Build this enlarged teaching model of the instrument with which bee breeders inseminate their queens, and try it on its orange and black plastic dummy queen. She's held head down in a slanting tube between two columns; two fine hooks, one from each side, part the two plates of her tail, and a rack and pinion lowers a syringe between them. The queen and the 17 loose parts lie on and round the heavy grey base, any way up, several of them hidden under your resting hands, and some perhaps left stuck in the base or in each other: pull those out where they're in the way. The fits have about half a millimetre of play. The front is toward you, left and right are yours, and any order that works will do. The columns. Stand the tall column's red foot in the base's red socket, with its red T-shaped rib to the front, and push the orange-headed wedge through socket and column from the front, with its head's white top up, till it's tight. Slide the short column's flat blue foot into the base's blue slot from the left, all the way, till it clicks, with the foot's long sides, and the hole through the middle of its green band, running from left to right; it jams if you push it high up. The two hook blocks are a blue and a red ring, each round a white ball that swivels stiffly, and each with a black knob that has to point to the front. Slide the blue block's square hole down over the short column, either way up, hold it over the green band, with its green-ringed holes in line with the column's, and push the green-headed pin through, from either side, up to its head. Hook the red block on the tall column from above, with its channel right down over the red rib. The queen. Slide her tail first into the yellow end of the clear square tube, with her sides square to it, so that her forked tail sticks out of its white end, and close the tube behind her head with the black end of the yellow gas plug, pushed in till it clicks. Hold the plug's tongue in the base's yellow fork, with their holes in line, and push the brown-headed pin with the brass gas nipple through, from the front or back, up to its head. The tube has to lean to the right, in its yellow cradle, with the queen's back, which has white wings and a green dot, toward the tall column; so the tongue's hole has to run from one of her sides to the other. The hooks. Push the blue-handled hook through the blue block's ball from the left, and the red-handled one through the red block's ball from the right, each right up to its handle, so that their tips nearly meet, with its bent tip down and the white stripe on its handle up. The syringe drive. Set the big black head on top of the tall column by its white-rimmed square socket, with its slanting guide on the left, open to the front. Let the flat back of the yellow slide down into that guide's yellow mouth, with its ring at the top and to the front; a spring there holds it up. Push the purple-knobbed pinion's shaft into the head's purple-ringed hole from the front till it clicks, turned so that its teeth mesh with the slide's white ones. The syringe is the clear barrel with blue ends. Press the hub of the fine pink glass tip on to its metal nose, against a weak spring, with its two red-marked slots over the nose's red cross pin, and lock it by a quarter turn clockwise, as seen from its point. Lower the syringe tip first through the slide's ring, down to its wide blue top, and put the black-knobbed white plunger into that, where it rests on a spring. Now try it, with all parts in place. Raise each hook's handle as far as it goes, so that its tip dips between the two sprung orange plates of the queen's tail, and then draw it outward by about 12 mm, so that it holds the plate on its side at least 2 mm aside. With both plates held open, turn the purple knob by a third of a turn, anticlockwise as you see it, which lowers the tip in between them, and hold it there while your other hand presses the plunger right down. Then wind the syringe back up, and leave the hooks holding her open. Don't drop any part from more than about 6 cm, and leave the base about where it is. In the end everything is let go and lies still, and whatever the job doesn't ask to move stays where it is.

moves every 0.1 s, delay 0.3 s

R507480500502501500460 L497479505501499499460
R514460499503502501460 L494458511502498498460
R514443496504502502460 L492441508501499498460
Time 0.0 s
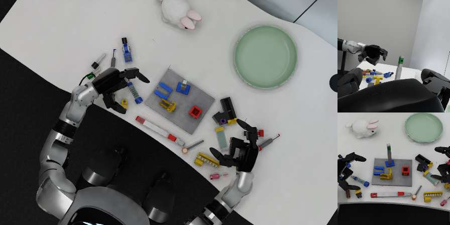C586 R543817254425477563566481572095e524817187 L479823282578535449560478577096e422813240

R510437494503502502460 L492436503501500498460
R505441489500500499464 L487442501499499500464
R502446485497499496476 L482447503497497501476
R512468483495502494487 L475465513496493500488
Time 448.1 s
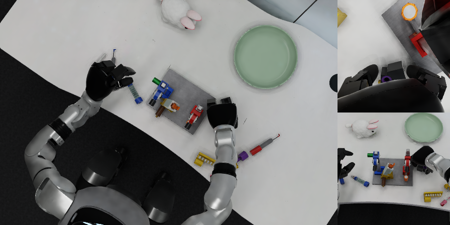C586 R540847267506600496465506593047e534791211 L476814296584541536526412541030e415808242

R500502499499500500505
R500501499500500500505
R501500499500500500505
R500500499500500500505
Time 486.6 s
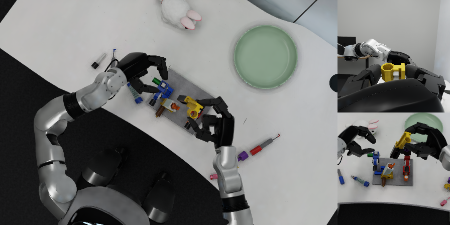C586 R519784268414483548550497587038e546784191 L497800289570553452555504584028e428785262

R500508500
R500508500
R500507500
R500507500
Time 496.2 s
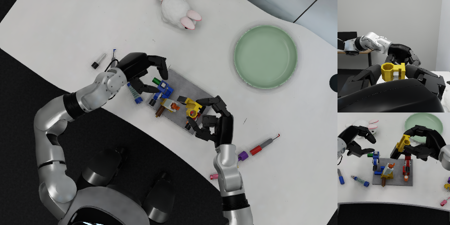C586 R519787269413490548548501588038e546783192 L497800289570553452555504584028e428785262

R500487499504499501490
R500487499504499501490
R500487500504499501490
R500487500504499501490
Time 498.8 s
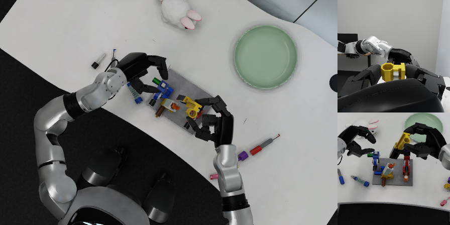C586 R519785269413487547548498588038e546783192 L497800289570553452555504584028e428785262

R500507500
R500507500
R500507500
R500507500
R500507500
R500506500
R500507499
R500507499
R500507500
R501505500
R502504500
R502503499498500501490
R503501499
R502501499
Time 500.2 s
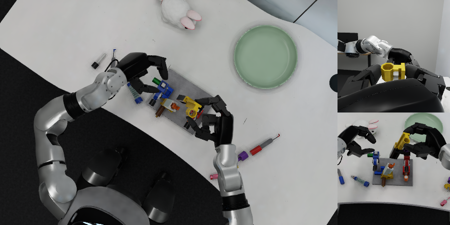C586 R518785269412487547547497588038e546783192 L497800289570553452555504584028e428785262

R502502500
R503502500
R502496500
R502496500
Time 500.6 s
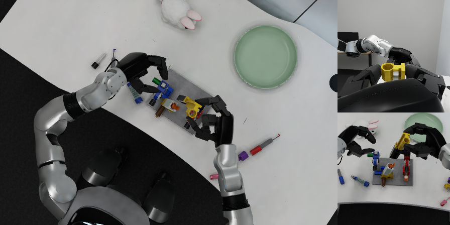C586 R519786269412490547547500588038e546783192 L497800289570553452555504584028e428785262

R502496500
R502496500
R502496500
R501497500
R501497500
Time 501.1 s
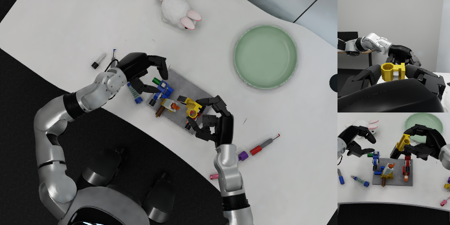C586 R519786269412489547547500588038e546783192 L497800289570553452555504584028e428785262

hold
hold
R500500500500500500514
R500500500500500500513
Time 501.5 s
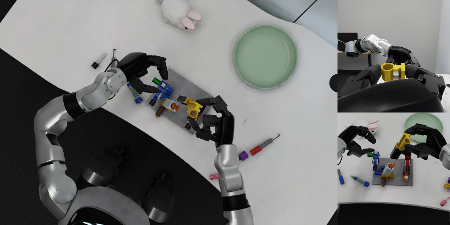C586 R519786269413488547548500588038e546783192 L497800289570553452555504584029e428785262

R500500500500500500510
R500500500500500500507
R500500500500500500507
R500500500500500500506
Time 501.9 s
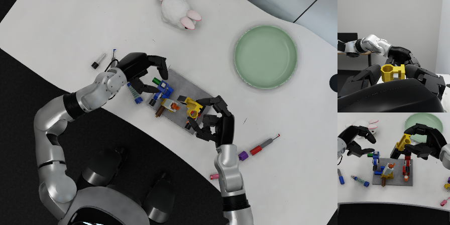C586 R519786269413488547548500588040e546783192 L497800289570553452555504584029e428785262

R500500500500500500506
R500500500500500500505
R500500500500500500505
R500500500500500500505
R500500500500500500505
R507501496500500500505
R514502492500500500505
R519504491500501498505
R520505491501501496505
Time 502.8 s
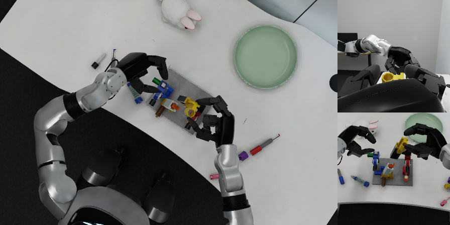C586 R520786268413488547547499588041e546783191 L497800289570553452555504584029e428785262

R524510495504505484505
R528516498506509472505
R530520498507510464505
R530522497506510462505
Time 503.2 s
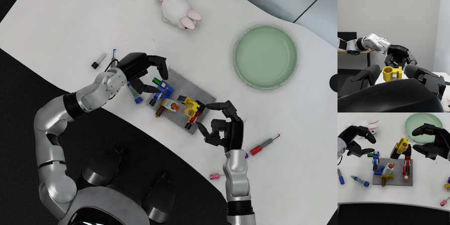C586 R528787265414492550550496586041e547782187 L497800289570553452555504584029e428785262

R529521495505508461505
R528521494504506460505
R526522492503504459505
R525523490502503459505
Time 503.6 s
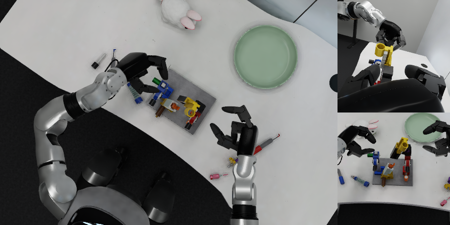C586 R538793264423523560551466579041e547781185 L497800289570553452555504584029e428785262

R523525487501500459505
R521526486499498460505
R520529484496496460505
R519531482494495460505
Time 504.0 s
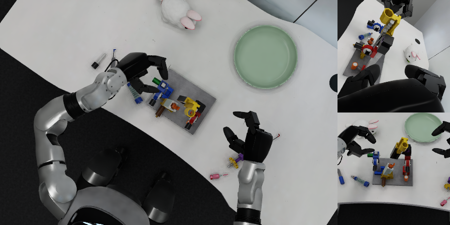C586 R546800261444552564532442575041e547780183 L497800289570553452555504584029e428785262

R519534478492493461505
R518536476490491461505
R519539472487489463505
R520540469484488464505
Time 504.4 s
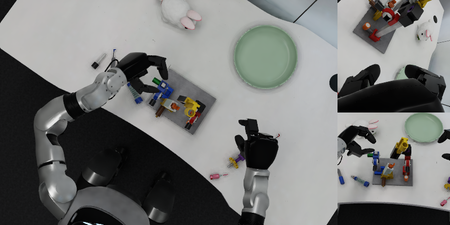C586 R553809256471575559498438578041e547779181 L497800289570553452555504584029e428785262

R521542464481488466505
R522543460479487467505
R523543455476486470505
R526543450474486471505
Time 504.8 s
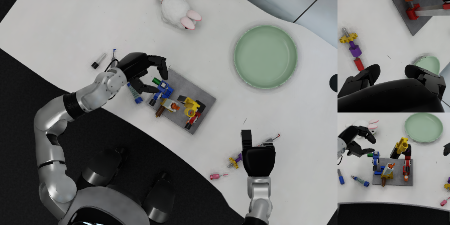C586 R559821246500590543464459584041e547778179 L497800289570553452555504584029e428785262

R518529464482491482505
R510515481491496491505
R504507492497500498505
R502505494498500499505
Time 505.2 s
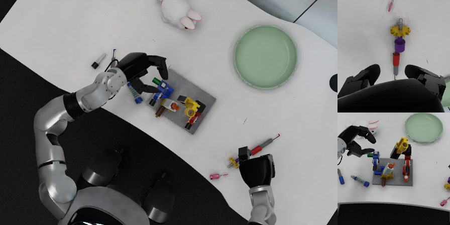C586 R567833232525594522443496582041e547778177 L497800289570553452555504584029e428785262

R502504494498501499505
R502504495498501499505
R502503496499501499505
R501502498499500500505
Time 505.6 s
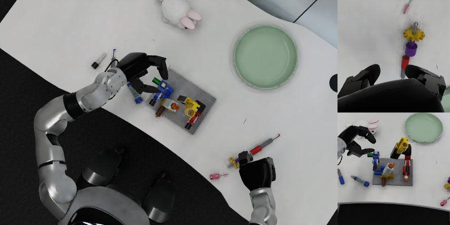C586 R567834231526594520442498582041e547778177 L497800289570553452555504584029e428785262

R501501499499500500505
R500500500500500500505
R499500501500499500505
R499500501500499500505
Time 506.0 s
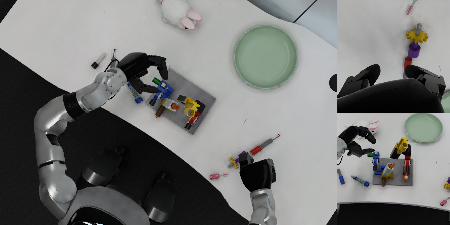C586 R568835230527594519443500582041e547778177 L497800289570553452555504584029e428785262

R500499500500500500505
R500499501501500500505
R500499501501500500505
R500499500500500500505
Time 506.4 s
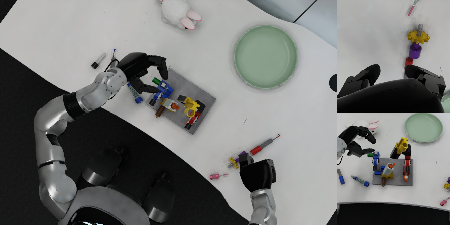C586 R568835230527595519443500582041e547778177 L497800289570553452555504584029e428785262

R501500500500500500505
R501500500500500500505
R501500500500500500505
R493505505500500500489
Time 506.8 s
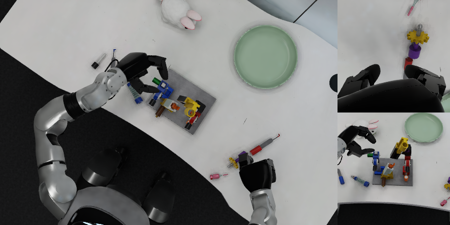C586 R568835230527594519442500582041e547778177 L497800289570553452555504584029e428785262

R487510510500500500489
R483514513500500500493
R483515514500501500495
R484515513
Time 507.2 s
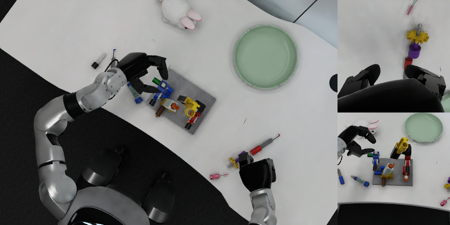C586 R566836231527594519442500582039e547779178 L497800289570553452555504584029e428785262

R486513512
R490510508
R496510504
R500511501
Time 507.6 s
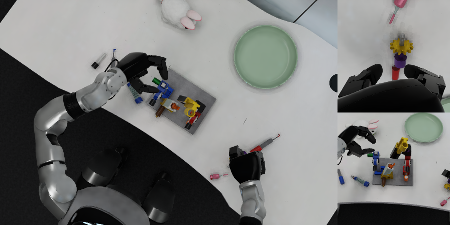C586 R560841236527594519442500581036e547782180 L497800289570553452555504584029e428785262

R502508500
R504508500
R502509500
R502509500
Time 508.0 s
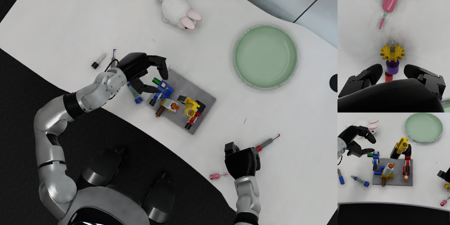C586 R559844238527594519442500582036e547785182 L497800289570553452555504584029e428785262

R502509499
R502510500
R501510500
R501507499
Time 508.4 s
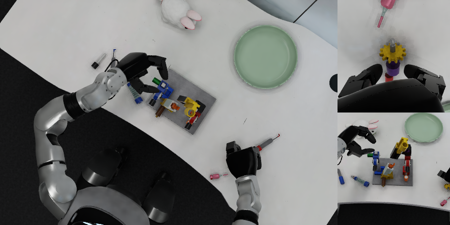C586 R560846239527594520443500582036e546786184 L497800289570553452555504584029e428785262

R501504498
R499503498
R498503498
R498503498
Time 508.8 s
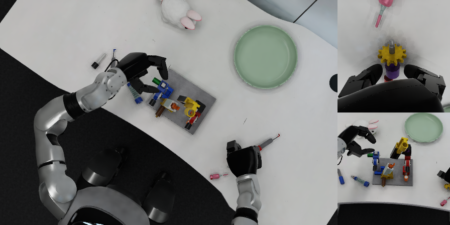C586 R561848239527594519443499582036e546788185 L497800289570553452555504584029e428785262

R498502498
R499502499
hold
hold
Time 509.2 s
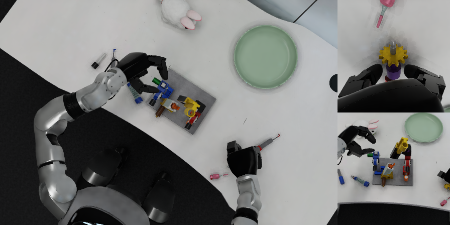C586 R561849239527594519443500582036e546788185 L497800289570553452555504584029e428785262

R500500499500500500466
R500500500500500500466
R500500500500500500479
R501500500500500500481
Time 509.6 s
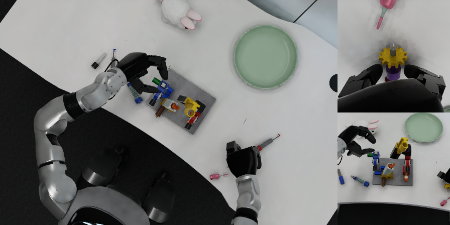C586 R560849239527594519443500582024e546788185 L497800289570553452555504584029e428785262

R500500500500500500481
R500500500500500500481
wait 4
L503490496487499496506
L506480491473499492506
R500491500 L508472485463500489506
R500482500 L507471480461503488505
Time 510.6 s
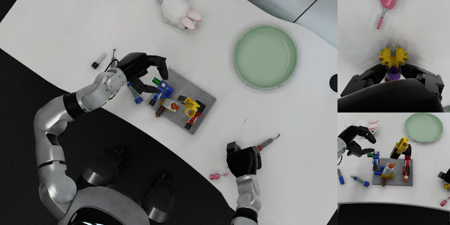C586 R560849239527594519443500582023e546787184 L497800288570551451555506584029e429785262

R481472503508500511490 L506469474462507488505
R462466506516501522490 L505466472462510487505
R446454509523501531490 L503463470463514487505
R441444511526501533490 L500462470464516486500
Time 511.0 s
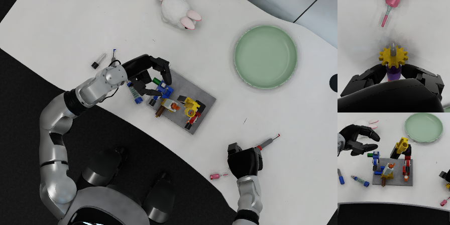C586 R560845237526595519443499582023e546785181 L500791282574516434558534574030e432784263

R441435516527499533490 L498471473465517485500
R443432521526497531490 L496480476465517484500
R446431524524496530490 L495491483465515483500
R449430524523496530490 L493498488465514482500
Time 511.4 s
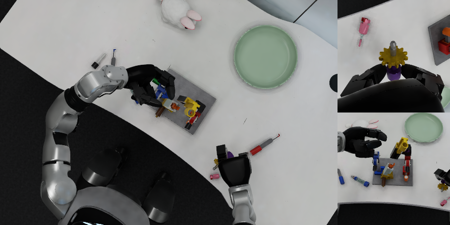C586 R542828240493590544452458577023e547780174 L501779273561474425575548545030e436785263

R450428521521495531490 L491501495465512481500
R451428518519495532490 L489501499466510479500
R448429509513494534490 L486503504466507478500
R446431503509494535490 L483505506466505477500
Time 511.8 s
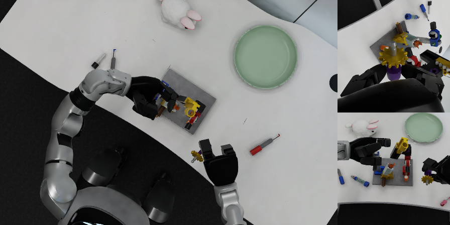C586 R524805248462567564470426560023e547777174 L499779268540434437589544511030e437792260

R438443494500490531490 L480507509467503477500
R432456488493486526490 L479509511468502476500
R431474498496476510490e495513549 L486505508480501484500
R433487512503469498490e487517561 L493501504491501492500
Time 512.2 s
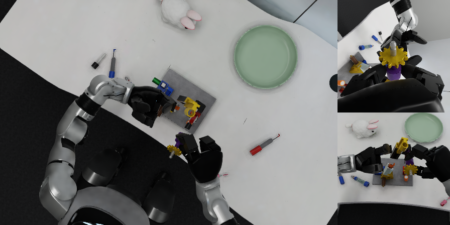C586 R505782251436538567499413549023e547778181 L494782270517407469598520493030e438800256

R466488538508482499490 L498498500497501497500
R496484555507497506490
R522494552499508511490
R533501542495512513490 L500499498
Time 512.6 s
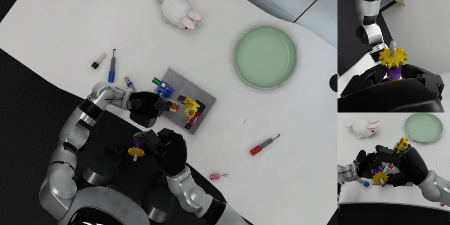C586 R481775253415532542491413549023e544782196 L491783272505401484599506491030e439804253

R525500521497508509490 L500500498
R510496508499503505490
R500492500
R498493499
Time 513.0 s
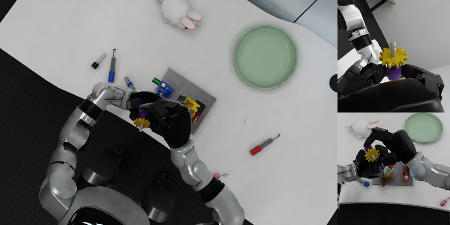C586 R490776269417525550507416554023e541785204 L490783272504401485599505491030e439804253

R499492499
R498492499503499502490
R498493499
R499495499
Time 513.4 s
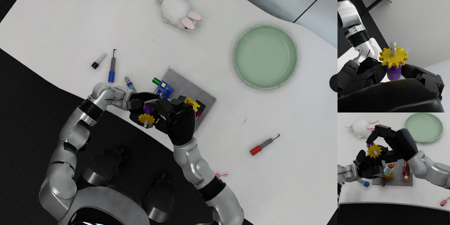C586 R490776270417525551508416554023e541786204 L490783272503401486599505490030e439804253

R500498500
hold
hold
hold
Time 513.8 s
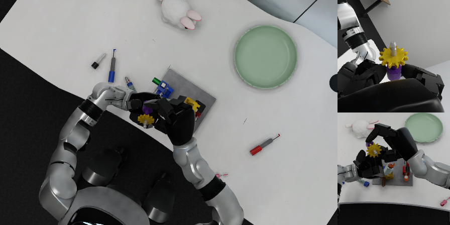C586 R490775269416523550509415552023e540786204 L490783272503401486599504490030e439804253

hold
L500499500501501500500
L499498500502502500500
L500493499
L500489499
L500484498
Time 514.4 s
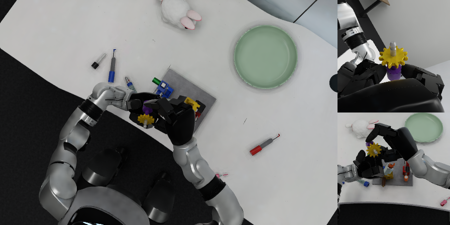C586 R490774270416522550509415552023e540786204 L490783271502401486599503489030e439804254

L499482499
L499482499
L499483498
L498488499
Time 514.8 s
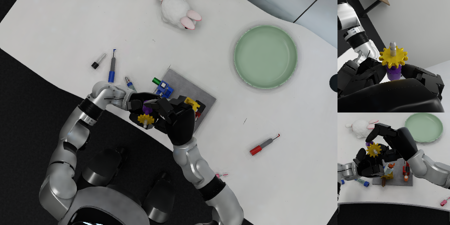C586 R490774270416522550509415552023e540786204 L491779271503401484599505488030e439803254

L498493500
L499497501
L499498501
hold
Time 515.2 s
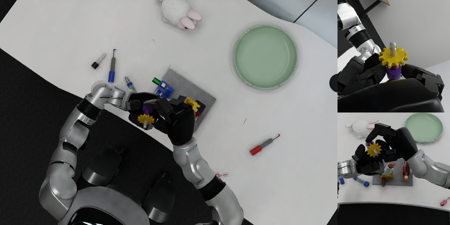C586 R490774270416522550509415552023e540786204 L491775270503401484599505488030e439803254

hold
L499499500500500500468
L500499500500500500468
L499499500500500500480
L499500501500500500480
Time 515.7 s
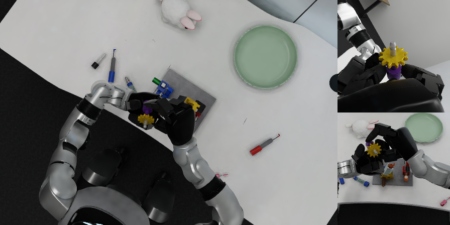C586 R490775269416522550509415552023e540786204 L491775270503401484599505488024e439803254

L499500500500500500480
L500500501
L500500501
hold
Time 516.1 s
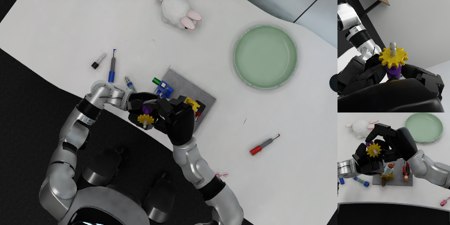C586 R490774269416522550509415552023e540786204 L491775270503401484599505488023e439803254

hold
R501500500499500499516
R501500500499500499516
R500500500500500499513
R499500500500500500509
R499500500500500500507
R499500500500500500506
